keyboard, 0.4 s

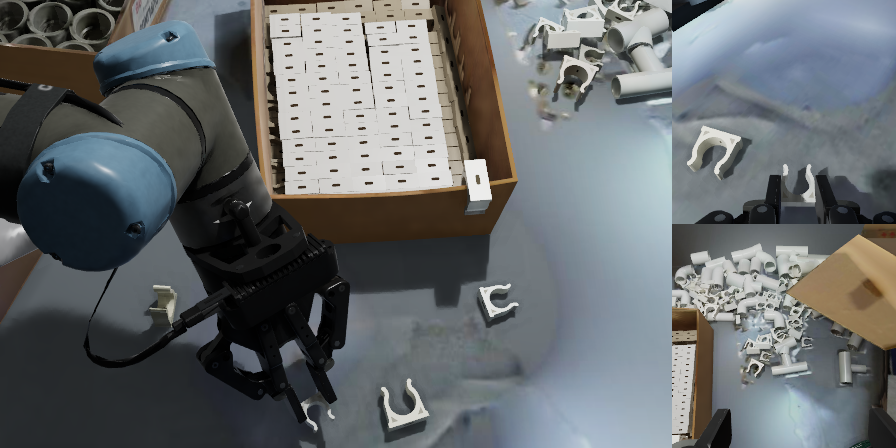R 350 276 379, -2 87 50, 100 0 2, 87. L -21 672 161, 34 73 -59, -83 -6 -56, 25. Camera 718, 0 90 43, 100 0 0

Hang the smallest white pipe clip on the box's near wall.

L> d5 r72 w77 i10 q14 j38 x25
